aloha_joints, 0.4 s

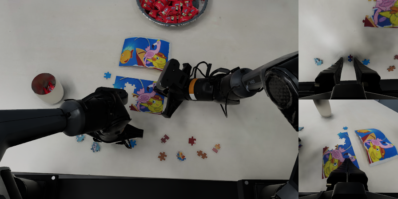R joints 26 119 -40 -56 -38 18, 294 -26 13, 27 67 -69, 92 -38 -1, 0. L joints -54 99 -46 5 48 -56, 152 95 14, -2 2 -100, -9 -100 -2, 30. Camera -1 -4 704, 36 1 -93, 2 -100 0
[-0.934, 1.720, -0.811, 0.089, 0.829, -0.985, 0.30, 0.461, 2.079, -0.702, -0.969, -0.661, 0.311, 0.00]

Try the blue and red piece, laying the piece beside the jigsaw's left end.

[-0.932, 1.734, -0.808, 0.092, 0.805, -0.983, 0.27, 0.462, 2.078, -0.696, -0.969, -0.641, 0.315, 0.00]
